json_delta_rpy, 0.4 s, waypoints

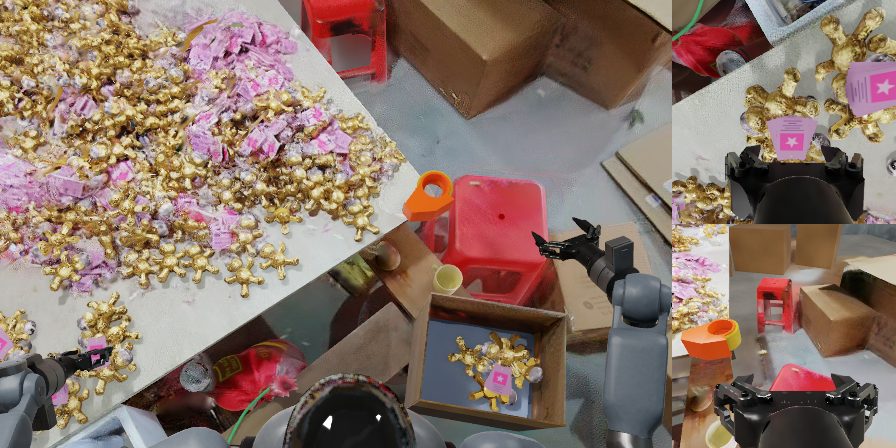R 537 -468 395, 75 28 -60, 35 -94 0, 103. L 234 586 318, 43 -3 -90, -12 99 -9, 83. Camera 35 4 1595, 38 2 -92, 3 -100 -2

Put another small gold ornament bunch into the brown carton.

{"left": {"position": {"x": 5.0, "y": -0.5, "z": -9.4}, "rotation": {"roll": 0.3, "pitch": -0.4, "yaw": 0.0}, "grip": 0.41}}
